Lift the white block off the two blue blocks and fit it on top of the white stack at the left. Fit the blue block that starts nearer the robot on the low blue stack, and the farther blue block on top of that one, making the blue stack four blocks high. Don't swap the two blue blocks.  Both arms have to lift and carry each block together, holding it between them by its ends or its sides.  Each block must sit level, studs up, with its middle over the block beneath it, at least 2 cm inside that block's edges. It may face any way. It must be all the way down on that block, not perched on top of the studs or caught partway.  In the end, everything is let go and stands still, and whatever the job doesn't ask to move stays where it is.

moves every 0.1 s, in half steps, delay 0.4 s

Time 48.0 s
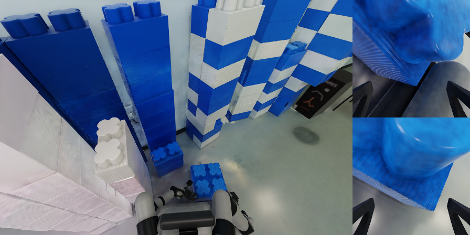C550 R605861322482574565581474552090e587749261 L535851320573568499558437449090e456752282

R486504495498498502500 L514494505
R482504495498496504500 L516490503500500494500
R478506495500494506500 L524484503500502492500
R472506494500494506500 L530482504501502490500
R456510492498492508500 L538476504501502488500
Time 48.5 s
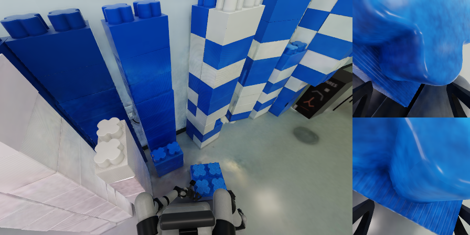C550 R601863325481573565582475552090e581753266 L541853321574567499558436449090e463752283

R451512489498490508500 L546470507503502486500
R443514489497488510500 L554464507503502484500
R435514488497486512500 L560458509503502482500
R430506490497486512500 L564448510503502480500
R428496494499486514500 L569436512503502478500
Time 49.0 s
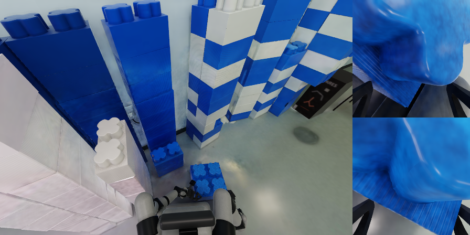C550 R601863325481573565582475552090e581753266 L541853321575567499557435450090e463752283

R434486496499484512500e532484462 L572428510503502480500
R440480497501488510500e532482456 L578420506503504478500
R437480485499488512500 L572416502501506478500
R433482478497488514500 L566416498499506480500
R435490482497488512500 L570426502501506480500
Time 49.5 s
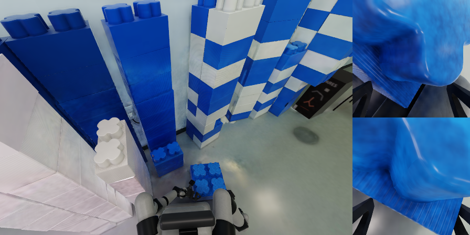C550 R599861326479573565582476553091e585750265 L540852322575567500558435450091e461753283

R437502486499488512500 L572438504503506480500
R433512482497490514500 L570446502503506480500
R433512482497490514500 L570446502503504480500
R433512484497490514500 L568446506503504480500
R433512486497488514500 L568446504503504480500
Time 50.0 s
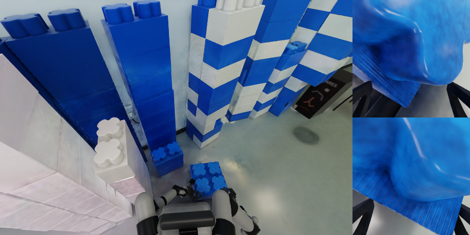C550 R600854327480572566581475553091e594744259 L541846322575566500557435450091e457752281

R433512484497488514500 L568446504501504480500
R433512484499488514500 L568448504501504480500
R433510486499488512500 L570448504503504480500
R433510488499488512500 L568448504503506480500
R433510488497488512500 L570448504503506480500
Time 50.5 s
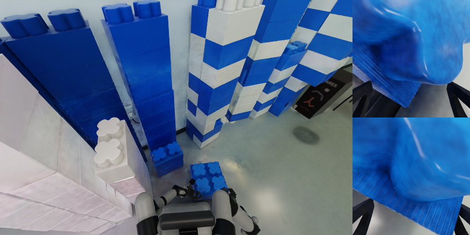C550 R600855326480573566581475553091e594744259 L541846322575566500557435450091e457752281

R433510488497488512500 L570448504503504480500
R439486489497488514500 L568424502505500476500
R443464489495488516500 L568398500510494472500
R453438489495488514500 L569374492514490469500
R457426484493488514500 L569366484516490467500
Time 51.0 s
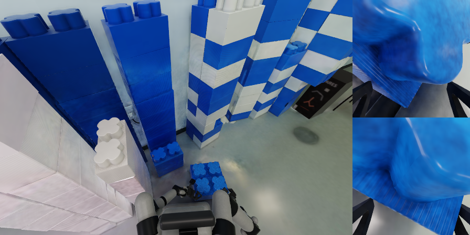C550 R600855326480573566581475553091e595743259 L541846322575566500557435450091e456752280

R461412480493488514500 L565356482516492467500
R465404480495488514500 L563352481516494469500
R465398488497490512500 L561350487518494469500
R464398494497490512500 L557352489518496471500
R460394508499490512500 L550358495516496473500
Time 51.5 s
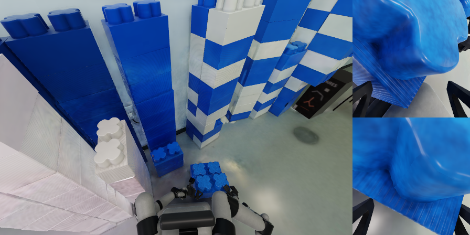C550 R601840328477573564582478554091e606728259 L542830323579559515558436449091e446752273

R459390524503492510500 L548360501516498473500
R454390536505492510500 L542364508515498475500
R450392543505492510500 L537368512517498477500
R443396553507492510500 L531372524517498477500
R437398561507492510500 L524378529519498477500
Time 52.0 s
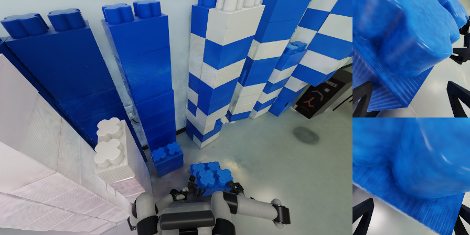C550 R604815327477575562581480554091e615700268 L544804325582548531557439445091e437750267

R428406568507490512500 L516382541519496479500
R422412570505490512500 L511386551519496479500
R418420574505490512500 L503394556519494481500e510506507
R412422579507488510500e499480488 L499398560521492481500e512508503
R414436571505488510500e503496486 L501414550519494481500
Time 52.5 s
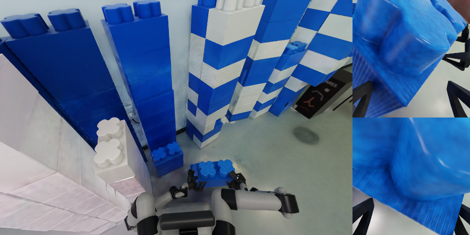C550 R602791338480574565582476552091e613679274 L544782334582536545557442442091e434748268

R414446563505488512500 L504430538515496483500
R415454557505488514500 L502434534515498485500
R415460555503488514500 L502434536517498483500
R413464555503488512500 L498434538517498483500e518514499
R411464555505488512500 L498440536517498485500e520516497
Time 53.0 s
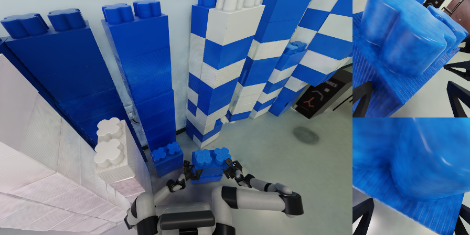C550 R595774355481572567581473551091e611671273 L537767351577523560562447442091e434748269

R407470549503488514500 L498446532515496485500
R407470551501488514500 L496450532515496485500
R403470549503486514500 L494450534517498487500
R401474547503486514500 L492456530517498487500
R399478547501486514500 L492458528517496487500e522514497
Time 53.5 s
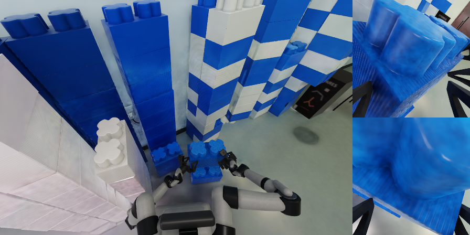C550 R586766369480570568580472553091e613676274 L528759364570513570566450443091e435749269

R397480544501484516500 L492458528517496487500e526516495
R394482542501484516500e482562535 L493462526517498487500
R390484538501484516500e476558541 L489466523517498489500
R384478542503482514500 L487466523517496489500
R382476542503480514500 L487470519517496491500
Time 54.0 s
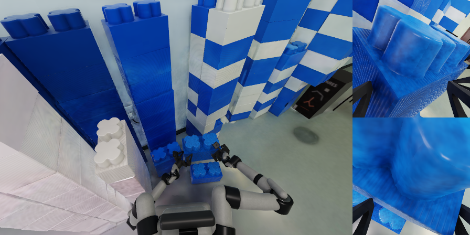C550 R575761382478569569579471554091e613690278 L517755376560502580571452448091e437751269

R380486531501480516500 L487476517517496491500
R376490527499480516500 L485478515516496493500
R399492510499482514500 L508478504512502495500
R395492508499482514500 L506480502514502495500
R385496510497480514500 L496482504516500493500
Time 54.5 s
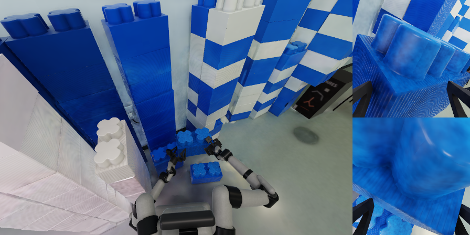C550 R562758394474568569576471558091e608703287 L504752385548490587575453454091e440753268

R365498513497478516500 L481484509516496495500
R363496511497476516500 L482484505516494497500
R362498504497476514500 L482486501516494497500
R362500500495476514500 L482490499516496497500
R360502492495476514500 L482494495516496499500
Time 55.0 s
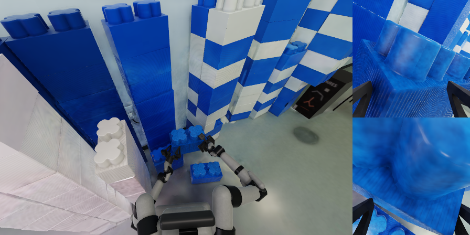C550 R549758401471567568574471561091e601710295 L492752389536481591579455459091e442755266

R358502488497476514500 L482492491516494499500
R359504484495474514500 L485496489514496499500
R359508476495474516500 L487498487514496501500
R357506472495474516500 L485498483514496503500
R358504468495474514500 L487498483514496503500
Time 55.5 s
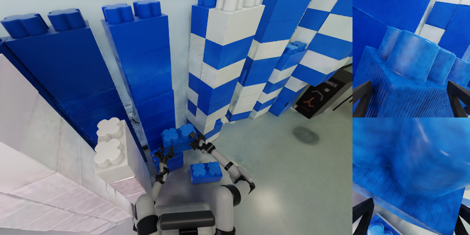C550 R532760407465567565569471566091e591715303 L476753391519471594584456469091e444757264

R368504465495476514500 L497496484514500503500
R380500463495478514500 L507494486512502505500
R390500462495478514500 L517492489510506505500
R398500462495478514500 L525492491508508504500
R412496465495480514500 L536488498506510504500
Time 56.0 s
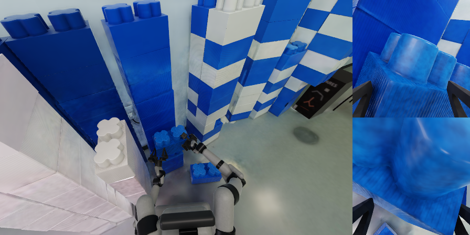C550 R514764407459567562564472572091e582718309 L460757387504463593588457479091e447758260

R414494465495482514500 L536486498506510504500
R412494463495482514500 L534486498506510504500
R410494463495480514500 L532488498506510504500
R416496463495482512500 L538490500506512504500
R418496463495482512500 L540488500506512504500
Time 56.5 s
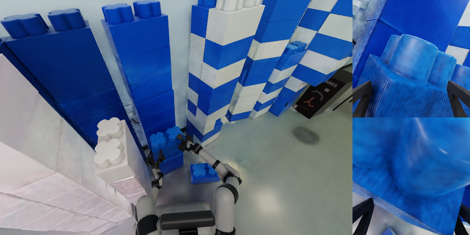C550 R507765406457567560561473574091e578719310 L454758384498460592589458484091e448759258

R418494463495482514500 L538486502506512504500
R418494463495482514500 L540484502506512504500
R418494461495482514500 L538486502506512504500
R422494464495482514500 L542486502506512504500
R426494464495482514500 L546486505506514504500
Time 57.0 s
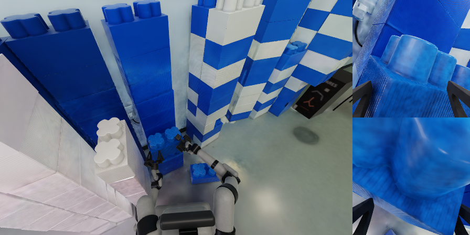C550 R503766405456567559560473575091e576720311 L451759382495459591590458486091e448759257

R428494466495484512500 L548484507504514504500
R428492466495484512500 L548484507504516504500
R428492466495484512500 L548482507504516504500
R430492466495484514500 L550482507504516506500
R430492466495484512500 L550482509504516506500
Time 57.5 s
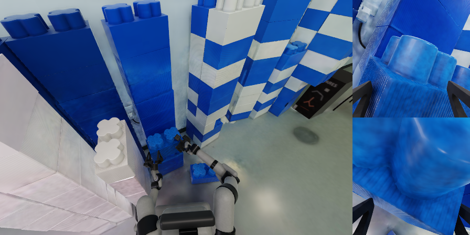C550 R502766405455567559559473576091e576720311 L450759382493458591590458488091e448759257

R432492466495484512500 L550482509504516506500
R430492466495484512500 L550484509504516506500
R436494462497482518500 L556480503504516506500
R440496461501482522500 L560476497504516506500
R440510461499484520500 L560492499504516506500
R440522465495484514500 L560512503502516506500
R436520468495484512500 L560518505502516506500
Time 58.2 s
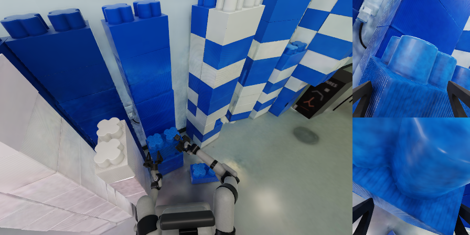C550 R501766405455567559559473576091e576720311 L449759381493458591590457488091e448759257

R434516470497486512500 L558510507504516504500
R434514470497486514500 L558508509506518504500
R433514472497486514500 L557506511506518504500
R431514472497486514500 L557508511506516504500
R429518472499486514500 L557510511506516504500
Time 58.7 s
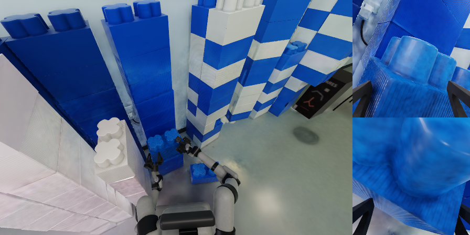C550 R502771404452565559559474576091e577723309 L450763380493459591590458488091e450760257

R429508472497486514500 L557500511504518504500
R427504472497484514500 L555498511504518504500
R427502474499484514500 L555498511506518504500
R429504472499484514500 L557500511506518504500
R428502470497486514500 L555496513506516504500
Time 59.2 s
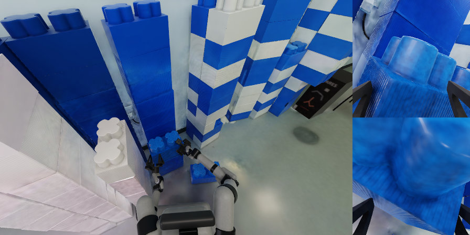C550 R503779404452565559560474576091e575726308 L451770380493459591590458488091e453760259

R427498472497486514500 L555492513506516504500
R425496472497486514500 L555490513506516504500
R427494472499484514500 L557490513506518504500
R427494472499484514500 L557490513506518504500
R427496472497486514500 L557490513506518504500
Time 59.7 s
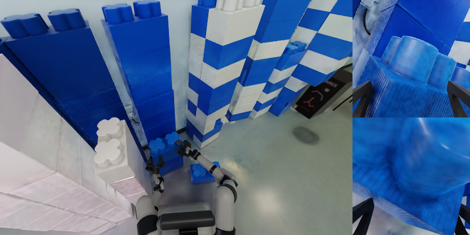C550 R503783404453565559559474576091e574727308 L451774380494459591590458487091e454761260

R427494472497486514500 L557488515504516504500
R426492470497484514500 L557488515504516504500
R428490470497484514500 L555486513504516504500
R428488470497484514500 L557482513504518504500
R428490470497484514500 L557486513504518504500
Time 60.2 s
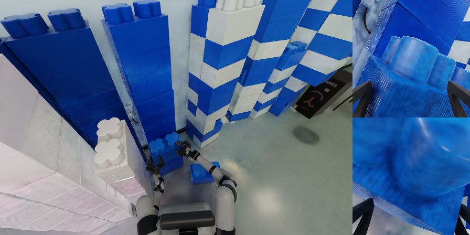C550 R503785404453565560559474576091e573728308 L451776380494458591590458487091e455761262

R428490470497484514500 L557486513502518504500
R428490468495486514500 L557486513504518504500
R428488468495486514500 L555486513502518504500
R428488468495486514500 L557486513504518504500
R443492477497488510500 L541490510502514502500
